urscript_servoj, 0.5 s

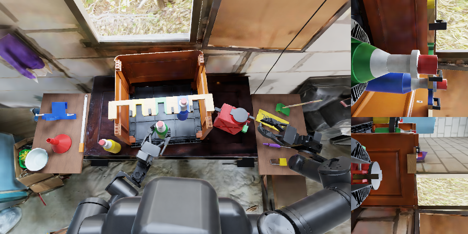R joints 116 -112 -44 -71 -132 -75 91, 361 -381 205, 42 90 7, 91 -43 0, 33. L joints 32 29 -25 -130 6 0 12, 353 62 185, 91 -42 -9, -42 -91 -1, 54. Camera 150 -1 1049, 28 1 -96, 0 -100 -1
servoj([2.0295, -1.9567, -0.7620, -1.2441, -2.2959, -1.3091, 1.5967]) # right
rq_move(166) # right
servoj([0.5622, 0.5008, -0.4293, -2.2698, 0.0974, 0.0070, 0.2043]) # left
rq_move(109) # left

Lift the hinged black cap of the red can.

rq_move(164) # right
servoj([0.5257, 0.5232, -0.3775, -2.3886, 0.1682, 0.1533, 0.1069]) # left
rq_move(221) # left
